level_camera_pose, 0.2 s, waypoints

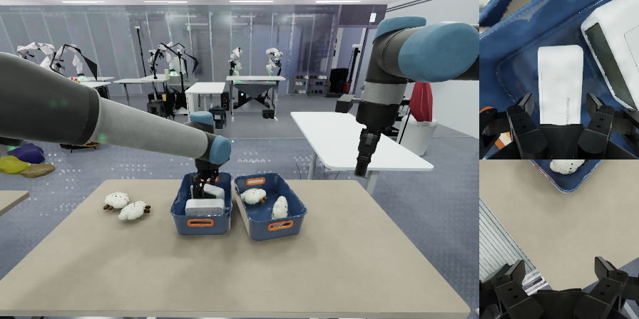R 296 251 476, 0 100 0, 52 0 85, 85. L -127 490 729, 0 100 0, -48 0 -88, 65. Camera 558, 0 44 90, 100 0 0
R574563369500600500552500585085 L468622432500600500452500412065

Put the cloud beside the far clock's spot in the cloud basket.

L468611432499600500452500412085
